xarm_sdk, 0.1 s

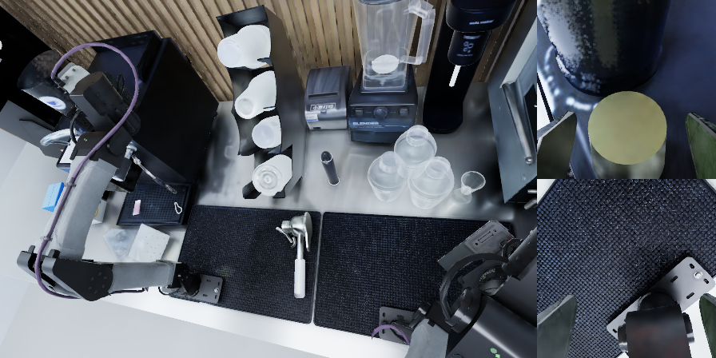R 94 -370 237, 44 -34 -83, -69 -71 -8, 87. L 370 454 386, 47 87 -11, 88 -48 -1, 79. Camera 7 -201 810, 38 36 -85, 18 -93 -32
right.set_servo_cartesian([94.2, -370.0, 236.6, -174.5, -33.3, -47.2])
right.set_gripper_position(850)
left.set_servo_cartesian([369.7, 454.2, 385.9, -177.2, -83.4, 58.9])
left.set_gripper_position(773)

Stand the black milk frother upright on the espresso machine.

right.set_servo_cartesian([94.3, -370.2, 236.5, -174.4, -33.3, -47.3])
left.set_servo_cartesian([363.4, 443.3, 390.7, -178.5, -83.5, 60.1])
left.set_gripper_position(779)
